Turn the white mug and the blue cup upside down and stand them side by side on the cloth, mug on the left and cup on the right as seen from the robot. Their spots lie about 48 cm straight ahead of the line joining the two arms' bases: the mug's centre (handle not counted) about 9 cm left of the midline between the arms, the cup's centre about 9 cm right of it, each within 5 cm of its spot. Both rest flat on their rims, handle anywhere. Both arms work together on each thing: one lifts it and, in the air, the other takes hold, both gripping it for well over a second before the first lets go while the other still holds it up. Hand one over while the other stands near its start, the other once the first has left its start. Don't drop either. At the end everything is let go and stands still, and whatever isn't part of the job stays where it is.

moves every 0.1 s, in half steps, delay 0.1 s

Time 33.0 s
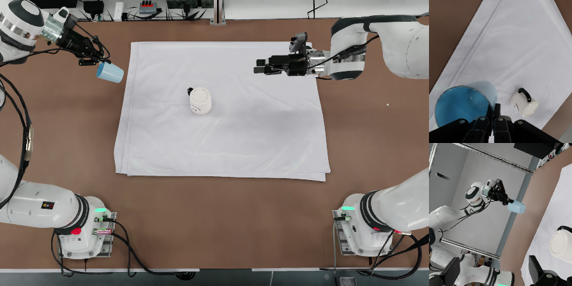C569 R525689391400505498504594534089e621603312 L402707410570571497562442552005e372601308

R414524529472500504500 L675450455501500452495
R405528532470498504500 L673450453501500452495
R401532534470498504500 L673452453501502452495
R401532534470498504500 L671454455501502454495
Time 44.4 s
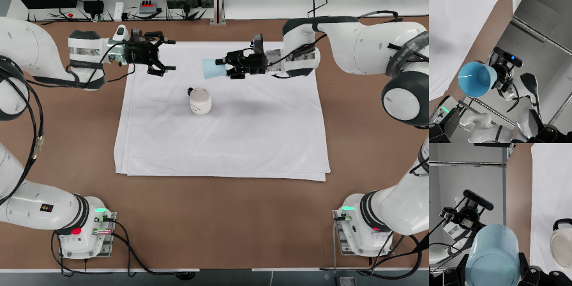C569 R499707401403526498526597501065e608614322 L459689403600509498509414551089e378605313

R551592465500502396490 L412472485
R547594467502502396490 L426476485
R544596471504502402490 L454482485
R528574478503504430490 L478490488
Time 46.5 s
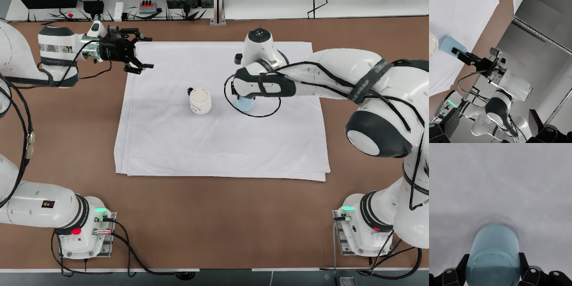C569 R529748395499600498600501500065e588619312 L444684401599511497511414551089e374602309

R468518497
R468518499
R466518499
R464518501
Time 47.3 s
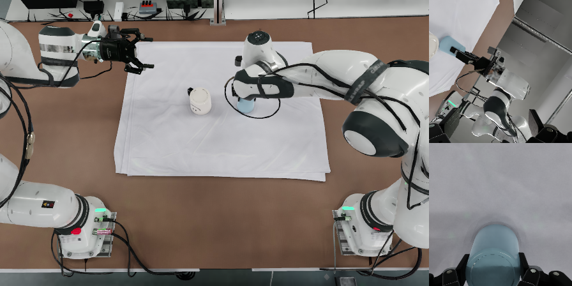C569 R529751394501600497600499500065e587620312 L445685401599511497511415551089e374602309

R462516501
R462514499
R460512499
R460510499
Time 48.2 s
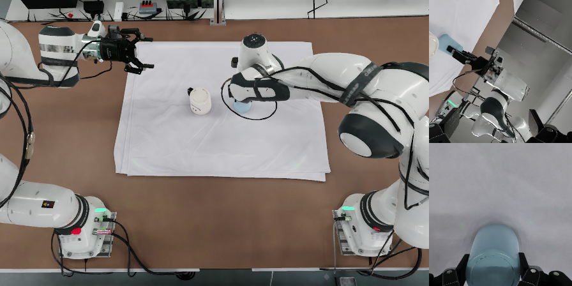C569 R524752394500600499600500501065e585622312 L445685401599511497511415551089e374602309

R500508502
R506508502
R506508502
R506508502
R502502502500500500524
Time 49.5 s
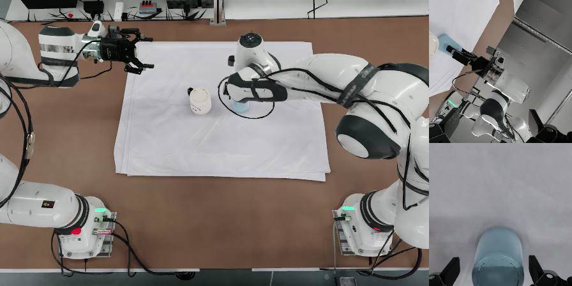C569 R522747396500600502600500501089e586620311 L445685401599511497511415551089e374602309

R514316482
R518342478
R520376478
R520426480
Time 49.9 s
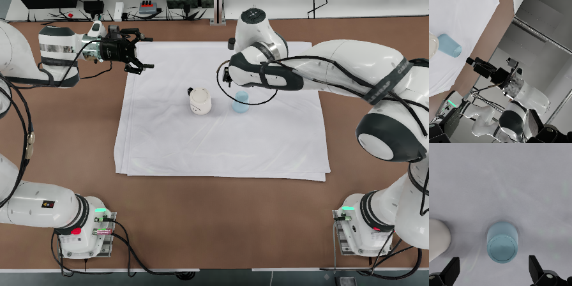C569 R522723396499600501600501501089e592613308 L445685401599511497511415551089e374602309

R518462482
R516482484
R516486484
R516486484
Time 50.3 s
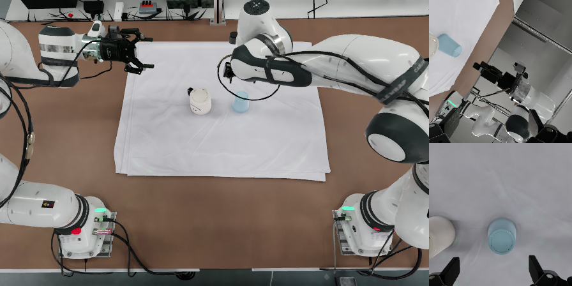C569 R522721396499600501600501501089e594612306 L445685401599511497511415551089e374602309

R514486488
R510484490
R508486492
R504490492
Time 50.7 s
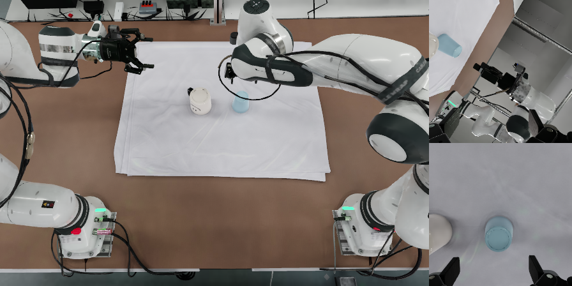C569 R523719395500600500600500501089e594611306 L445685401599511497511415551089e374602309

R504496494
R502502496
R502504498
R500504500
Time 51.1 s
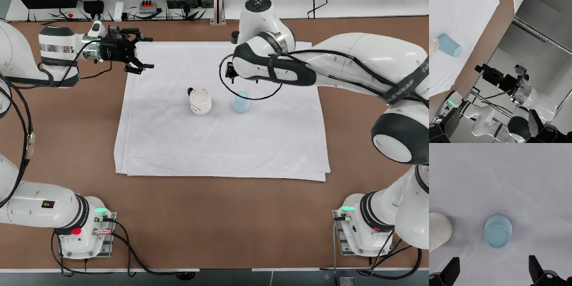C569 R524719394500600499600500501089e595610305 L445685401599511497511415551089e374602309

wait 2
R496500504
R496500504
R498500504
R498500504
R498500504
hold
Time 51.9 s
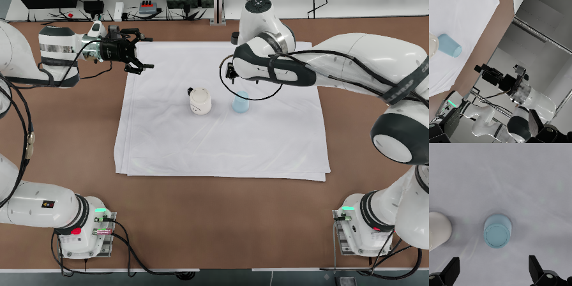C569 R524719394500600500600500501089e595610305 L445685401599511497511415551089e374602309

hold
hold
hold
hold
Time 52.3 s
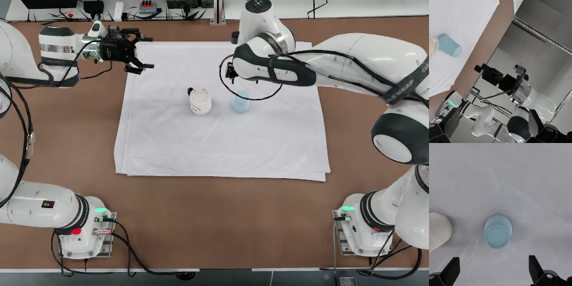C569 R524719394500600500600500501089e595610305 L445685401599511497511415551089e374602309

hold
hold
hold
hold
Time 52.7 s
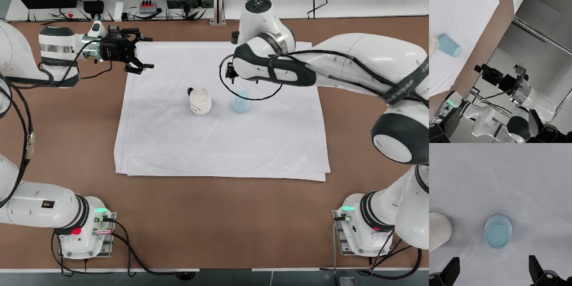C569 R524719394500600500600500501089e595610305 L445685401599511497511415551089e374602309

hold
hold
hold
hold
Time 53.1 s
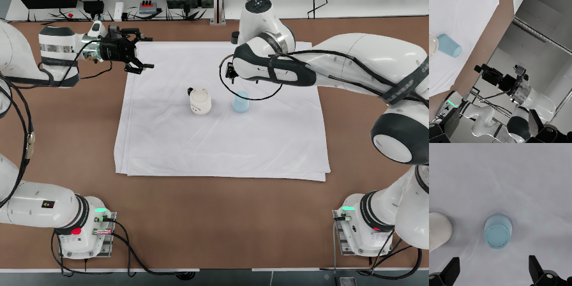C569 R524719394500600500600500501089e595610305 L445685401599511497511415551089e374602309

done
